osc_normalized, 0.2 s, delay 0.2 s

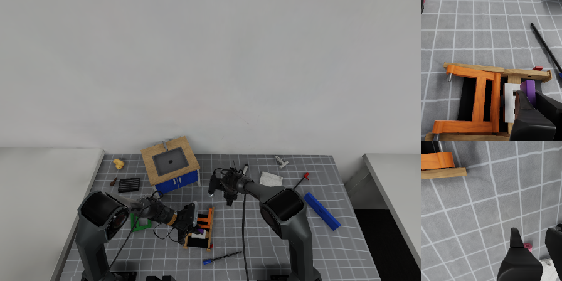R 359 -113 69, 23 -9 -97, 95 -17 24, 34. L 196 27 60, -11 -65 -75, -99 10 5, 10. Camera -78 -27 965, 63 1 -78, 1 -100 0

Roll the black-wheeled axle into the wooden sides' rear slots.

[0.000, 0.000, 0.000, 0.000, 0.000, 0.000, 0.29, 0.004, 0.004, -0.021, -0.019, -0.015, 0.014, 1.00]
